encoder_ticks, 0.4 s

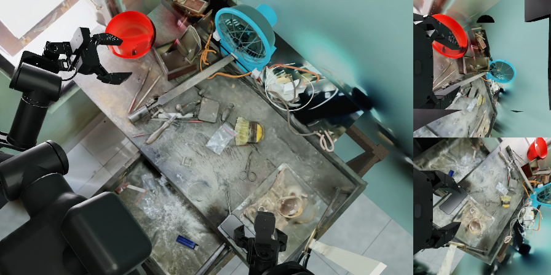R joints -19 -60 14 -133 -103 84 -34, 351 -199 143, 30 28 -91, 71 -70 2, 90. L joints 21 21 49 -126 2 48 -67, 376 457 171, 77 -30 -57, -36 -93 0, 108. Camera 209 -128 1395, 15 19 -97, 78 -63 0
1834,1362,2210,534,873,2999,1666,90,2284,2292,2605,609,2074,2593,1288,108

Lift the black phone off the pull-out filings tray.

1614,1345,2447,517,1139,3064,1993,81,2284,2292,2605,609,2074,2593,1288,108
